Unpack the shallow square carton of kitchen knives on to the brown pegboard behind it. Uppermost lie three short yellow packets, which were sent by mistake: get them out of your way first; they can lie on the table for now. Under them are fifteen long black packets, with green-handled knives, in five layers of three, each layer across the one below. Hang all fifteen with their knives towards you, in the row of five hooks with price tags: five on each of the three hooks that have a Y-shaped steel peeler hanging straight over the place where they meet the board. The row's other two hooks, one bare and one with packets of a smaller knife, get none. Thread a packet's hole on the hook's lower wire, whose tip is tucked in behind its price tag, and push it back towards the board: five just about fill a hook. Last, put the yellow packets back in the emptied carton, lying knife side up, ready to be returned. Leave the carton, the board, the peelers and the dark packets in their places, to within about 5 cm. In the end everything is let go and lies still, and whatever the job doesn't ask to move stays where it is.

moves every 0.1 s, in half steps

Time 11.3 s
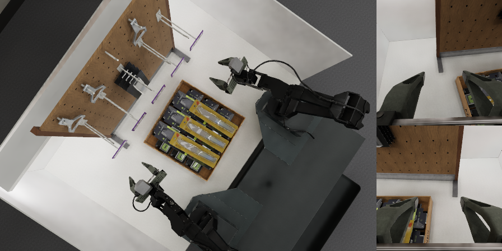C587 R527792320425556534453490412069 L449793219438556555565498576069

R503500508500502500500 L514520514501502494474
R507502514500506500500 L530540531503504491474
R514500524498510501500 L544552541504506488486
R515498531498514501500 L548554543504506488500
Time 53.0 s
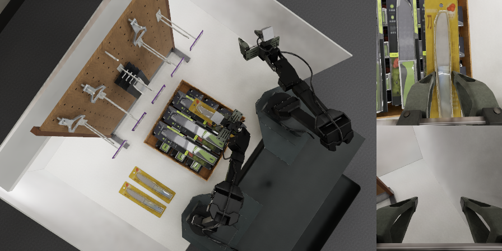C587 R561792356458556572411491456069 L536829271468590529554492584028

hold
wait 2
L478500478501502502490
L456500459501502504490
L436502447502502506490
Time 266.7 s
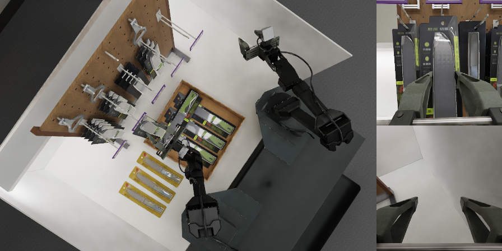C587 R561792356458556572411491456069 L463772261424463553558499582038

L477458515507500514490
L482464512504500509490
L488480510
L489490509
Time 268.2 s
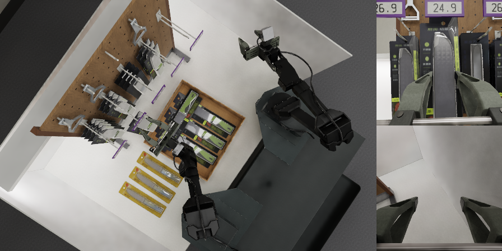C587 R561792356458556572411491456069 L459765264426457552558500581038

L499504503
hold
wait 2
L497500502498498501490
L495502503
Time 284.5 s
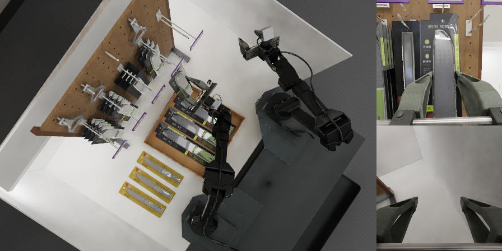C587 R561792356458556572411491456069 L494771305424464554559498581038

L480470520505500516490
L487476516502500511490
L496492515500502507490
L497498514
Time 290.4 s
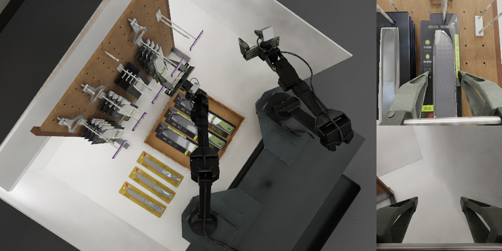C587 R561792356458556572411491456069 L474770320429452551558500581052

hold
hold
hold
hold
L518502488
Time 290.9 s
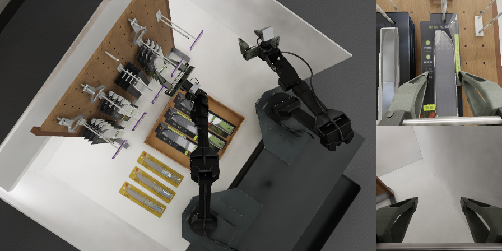C587 R561792356458556572411491456069 L474770320429452551558500581053

L534504475
L543524467494500492500
L546544465490500485500
L534562461482500476500
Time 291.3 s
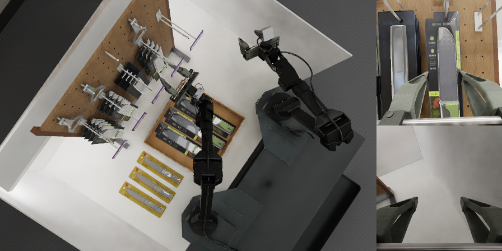C587 R561792356458556572411491456069 L478775314426459552557501582053

L517572457476498471500
L506552470482498476500
L503552469481498474500
L503560462477498469500
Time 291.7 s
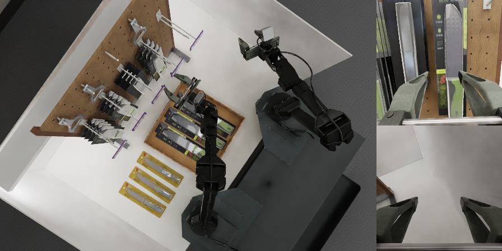C587 R561792356458556572411491456069 L479785308419478555556501583053

L505568453474498464500
L509570448473498463500
L512570446473498463500
L512568442473498463500
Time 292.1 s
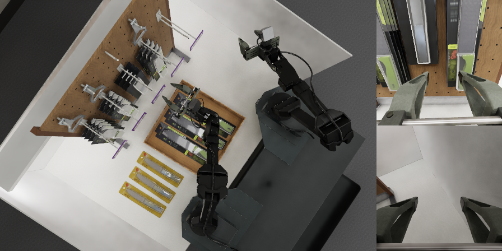C587 R561792356458556572411491456069 L479795299416505554554501584053

L514568438473500463500
L516568437473500463500
L515570435473500463500
L515570435473500463500
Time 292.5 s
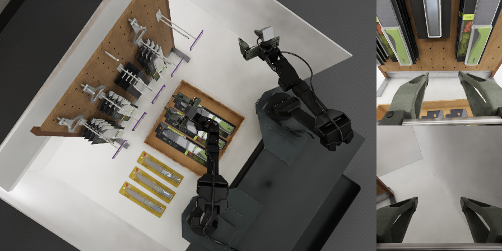C587 R561792356458556572411491456069 L481805288420531551554501584053

L511552455479500476500
L507552452480500477500
L506562443478500474500
L503556450480500477500
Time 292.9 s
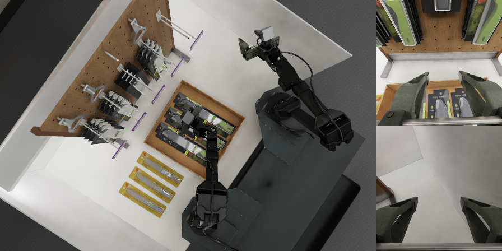C587 R561792356458556572411491456069 L483813280427549547555502584053

L504558447482500476500
L506566441478500474500
L504564445479500476500
L506568441480500477500
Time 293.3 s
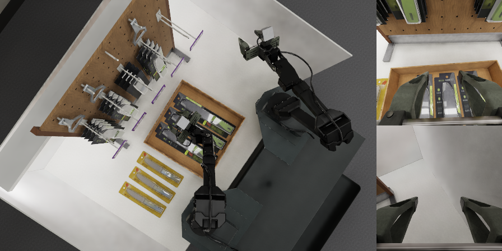C587 R561792356458556572411491456069 L484821271435563542556502583053

L509572437481498474500
L509574434481498474500
L511576433481498474500
L511574433482498476500
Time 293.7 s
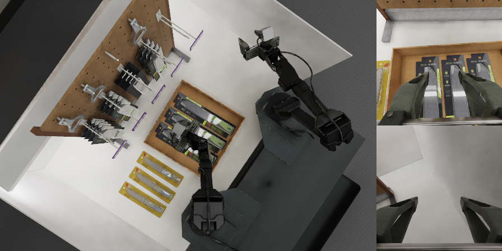C587 R561792356458556572411491456069 L486832262445576535555501583053

L510570436483498478500
L508558447486498483500
L506554455487498487500
L506550462489498491500
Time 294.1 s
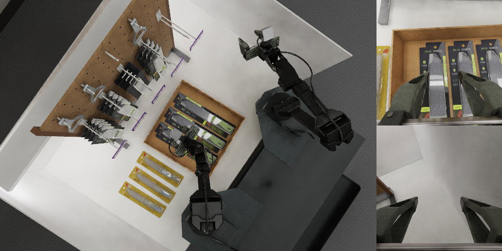C587 R561792356458556572411491456069 L487838255453582531555499584053

L506550465490498492500
L504550466488498493500
L502548467487498494500
L502544470488498496500
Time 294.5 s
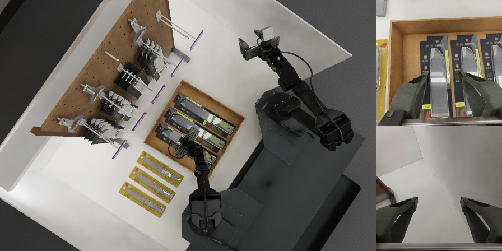C587 R561792356458556572411491456069 L488842253455584530554499584053

L505542471489498495500
L503540469489498495500
L503542469489498495500
L500538471491498497500
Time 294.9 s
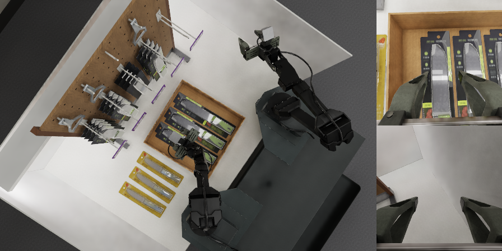C587 R561792356458556572411491456069 L489844251457586529554498584053

L501532476491498497500
L501528476490498499500
L502526477490498499500
L503526479490500499500
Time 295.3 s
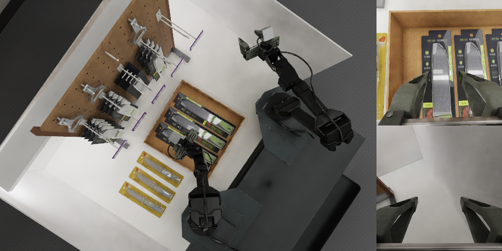C587 R561792356458556572411491456069 L488845251457586528553498585053

L503526479490500499500
L502518484493500500500
L502512492
L501506494
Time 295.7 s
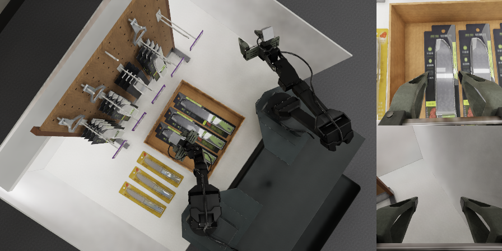C587 R561792356458556572411491456069 L488848249457587525553501585053

L501504497
hold
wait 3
L502514503502500499500
L505532504503498498500
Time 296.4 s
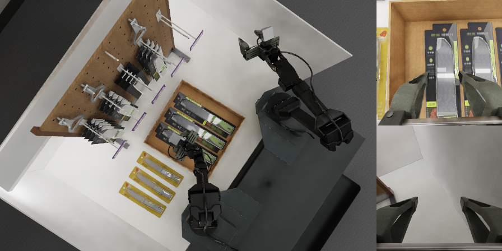C587 R561792356458556572411491456069 L488850248457587525552501585053

L506538506
L506538506
L506532506
L503524508
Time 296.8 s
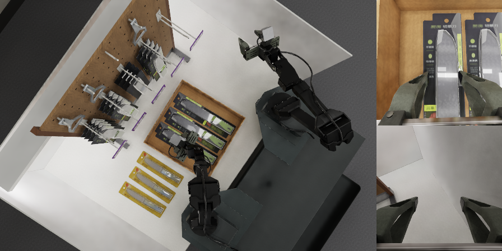C587 R561792356458556572411491456069 L489856248457587524551501586053

L502512511
L502508506
L505508504
L505508504
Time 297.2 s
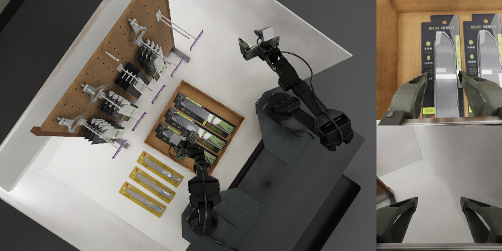C587 R561792356458556572411491456069 L489856248457586526552501585054

L505508504
L504508502
L504508502
L504508502
L504508502501500497460
L504508502502498496460
L504508499501498497460
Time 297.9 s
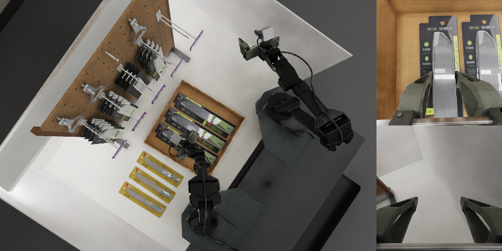C587 R561792356458556572411491456069 L489856249457586526553500585039

L503508498501498497462
L504508499499498496462
L504508499499498496462
L504488499
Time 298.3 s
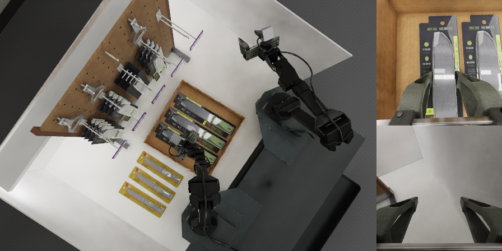C587 R561792356458556572411491456069 L489856249457586526553500585039

L504468499
L503438498
L501410504
L499390506506496498490
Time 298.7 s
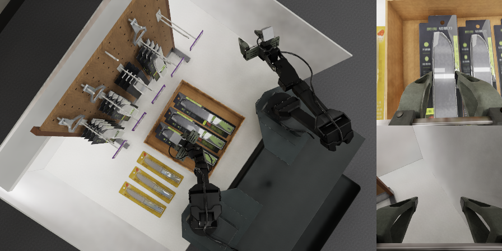C587 R561792356458556572411491456069 L490847249458587525554502584038

L499378506506496498490
L501416504506494498490
L500456507506494498490
L501480512506498498490
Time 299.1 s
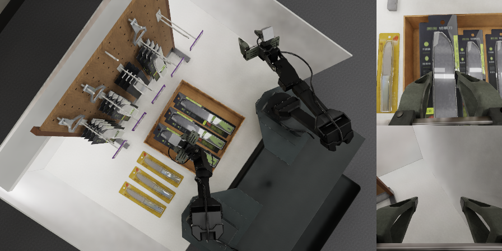C587 R561792356458556572411491456069 L489836247458588523551502586038

L500484514
L500482514507500500490
L499482517506500501490
L499486513
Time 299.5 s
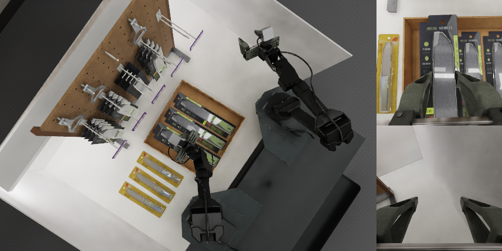C587 R561792356458556572411491456069 L489835248458587525551500586038

L501492509
L501496504
hold
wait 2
L487474494503502508490
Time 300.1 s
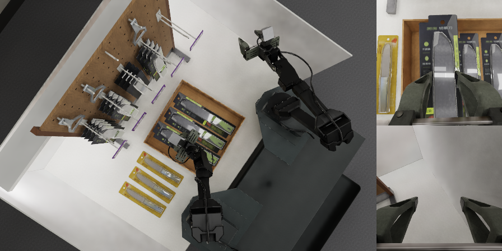C587 R561792356458556572411491456069 L489833249457587526551500586038

L475450490505502516490
L455430482510502527490
L442426471513502534490
L436426468516504539490
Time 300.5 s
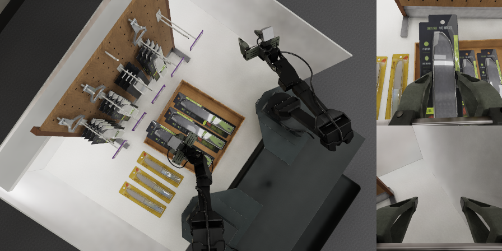C587 R561792356458556572411491456069 L482820248445576535554501584038

L435428471518504541490
L438436471518504541490
L444440473518504541490
L446444473519504543490
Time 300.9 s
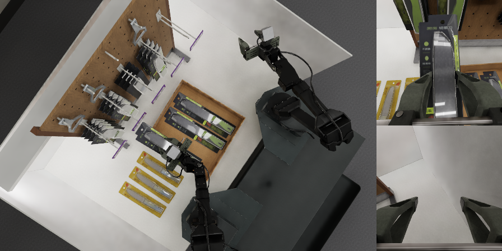C587 R561792356458556572411491456069 L472807245430555546556502583038

L447448475519502543490
L447454475517500544490
L448458472518500541490
L451464473518500541490
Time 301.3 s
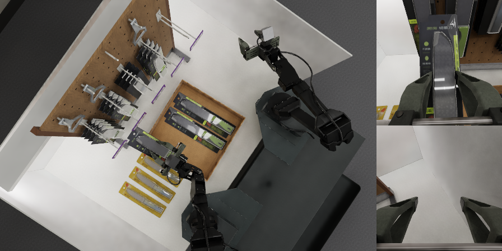C587 R561792356458556572411491456069 L464797242420528553556503583038

L451466473518498541490
L457470475518498541490
L461472478516500539490
L467470479518502538490
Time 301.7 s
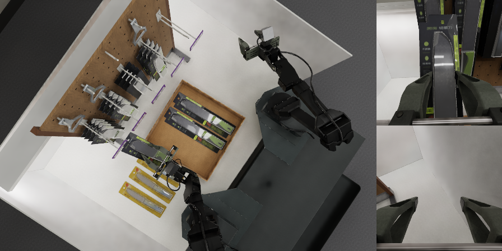C587 R561792356458556572411491456069 L457788240416499555555503584038

L471470478520504537490
L473466482520506534490
L476464482520506530490
L474462493514504522490
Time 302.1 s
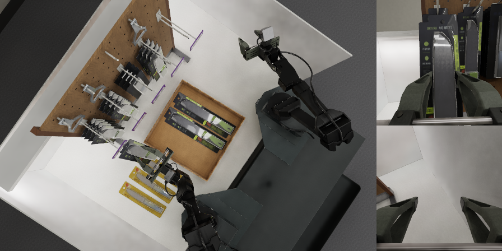C587 R561792356458556572411491456069 L452779238421474556558502582038

L472458504511502517490
L467456515510500515490
L465452516511498517490
L471456510509498513490
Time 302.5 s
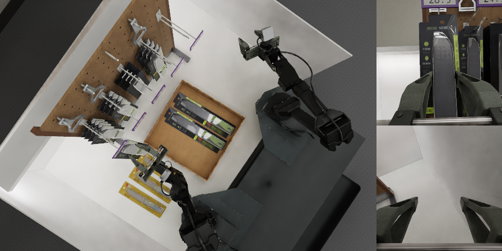C587 R561792356458556572411491456069 L448769241425462554558502581038

L477464505506498508490
L483480504
L484488501
L484496501
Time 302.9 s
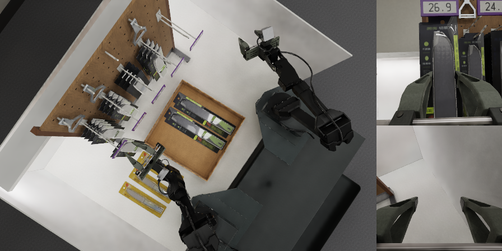C587 R561792356458556572411491456069 L446765243427459554559501581038

L484500501
L487502499
L489506498
L491508497
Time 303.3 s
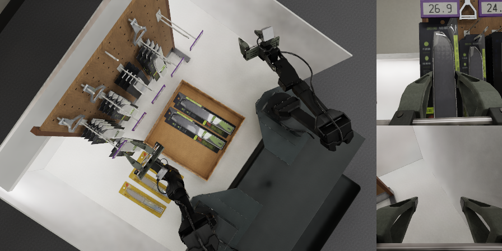C587 R561792356458556572411491456069 L445764243427458554559501581038

L489508495
L489508495
L493508497
L497508499
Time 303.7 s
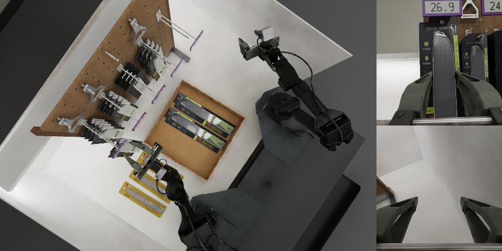C587 R561792356458556572411491456069 L444765243426458553558501581038

L498506501
hold
hold
hold
L496502501500498500490
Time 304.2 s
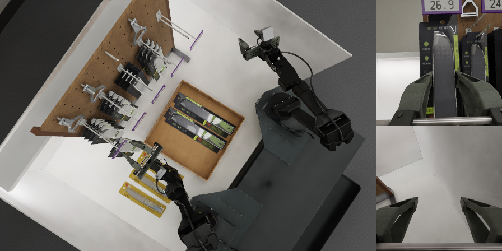C587 R561792356458556572411491456069 L444765243426459553558502582038

L492504503498496501490
L489502505
L490500507
L487502509
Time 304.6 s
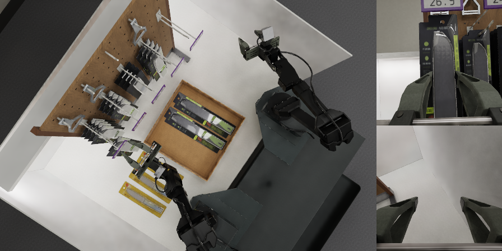C587 R561792356458556572411491456069 L442766244425459552556503583038

L487504509
L483508511
L482508512
L476508518503502501490
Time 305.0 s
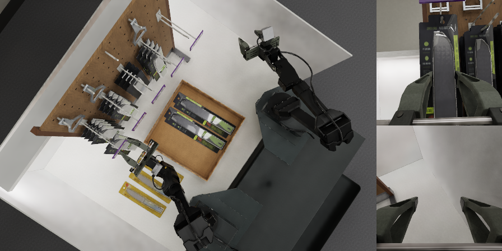C587 R561792356458556572411491456069 L439767245425459552556503583038

L473508520504502502490
L481504515
L483500511505500504490
L484498513505502504490
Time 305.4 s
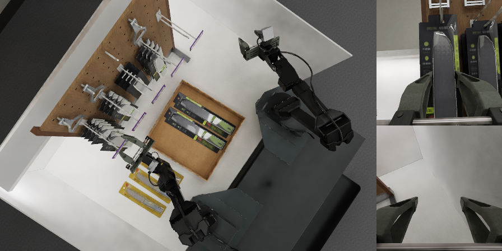C587 R561792356458556572411491456069 L435768248426457551556503583038

L483500511
L487498509
L488498508506502501490
L487498509
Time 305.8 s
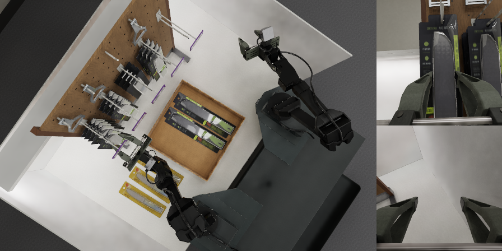C587 R561792356458556572411491456069 L433768250427455551556503583038

L488498510504502502490
L490498507
L493498504
L498498504
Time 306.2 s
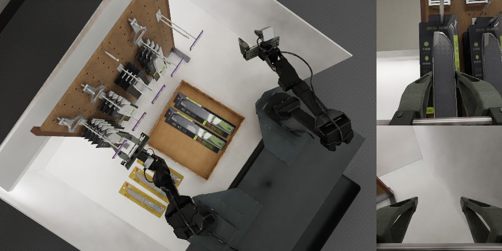C587 R561792356458556572411491456069 L431768251427453551556503583038

hold
hold
hold
L500498500503500501517
L500498500502500499517
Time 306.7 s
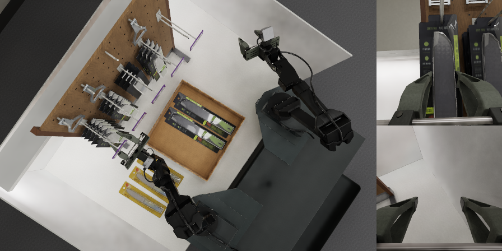C587 R561792356458556572411491456069 L431768251428453551556502583045

L500498500502500499514
hold
hold
hold
